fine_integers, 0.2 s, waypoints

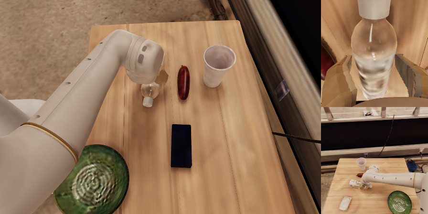R 541 86 34, 8 36 -93, -98 22 0, 101. Camera 540 -360 680, 3 46 -89, 100 -8 -1
54112,8616,3433,-17674,22040,3343,10084

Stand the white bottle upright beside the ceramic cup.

54111,8617,3433,-17577,22108,3330,6022
